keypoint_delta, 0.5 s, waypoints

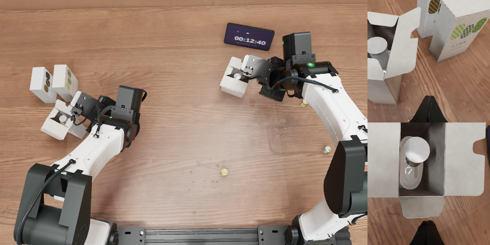R 208 800 394, -27 88 39, 34 -29 89, 0. L -270 810 308, -70 56 45, 44 -15 88, 0. Camera 905, -1 95 32, 100 1 0

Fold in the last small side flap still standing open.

R491487503497498503497498503 L484495507502499503502499503
